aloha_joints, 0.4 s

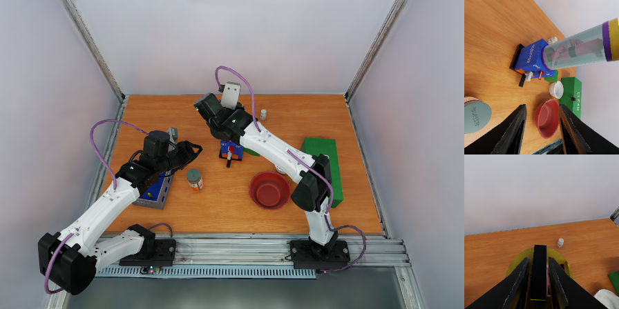R joints 51 116 117 -46 53 38, 420 1 314, 89 -17 -43, -18 -98 0, 19. L joints -26 58 47 -23 13 -55, 283 128 234, 62 -55 -56, 9 -66 75, 37. Camera -160 -12 966, 51 2 -86, 1 -100 -1
[-0.455, 1.020, 0.827, -0.410, 0.219, -0.967, 0.40, 0.896, 2.019, 2.051, -0.810, 0.931, 0.662, 0.20]

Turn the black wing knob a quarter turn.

[-0.455, 1.020, 0.827, -0.410, 0.219, -0.967, 0.41, 0.885, 1.962, 1.964, -0.676, 0.847, 0.553, 0.20]
